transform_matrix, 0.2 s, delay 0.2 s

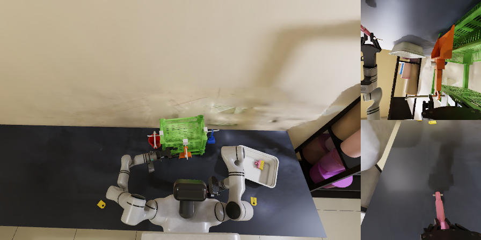R 165 -141 83, -6 48 -87, 100 6 -3, 15. L 384 68 247, 29 -95 -8, 94 30 -14, 39. Camera -126 14 1422, 54 2 -84, 3 -100 -1
right matrix: -0.041 0.998 -0.058 0.165 0.873 0.064 0.484 -0.141 0.487 -0.031 -0.873 0.083; gripper: 0.015
left matrix: -0.156 0.944 0.289 0.384 0.033 0.298 -0.954 0.068 -0.987 -0.139 -0.077 0.247; gripper: 0.039

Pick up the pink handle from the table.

right matrix: 0.458 0.889 0.016 0.173 0.706 -0.375 0.600 -0.083 0.540 -0.263 -0.800 0.081; gripper: 0.000
left matrix: -0.156 0.944 0.289 0.384 0.034 0.298 -0.954 0.068 -0.987 -0.139 -0.079 0.248; gripper: 0.040
